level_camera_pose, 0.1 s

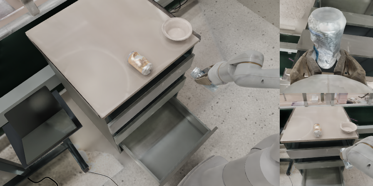R 281 850 511, -35 86 38, -66 7 -75, 47. Camera 1598, 0 89 45, 100 0 0
R570712378465586538434507425047

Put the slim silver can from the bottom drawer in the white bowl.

R572698381469586541425505433004
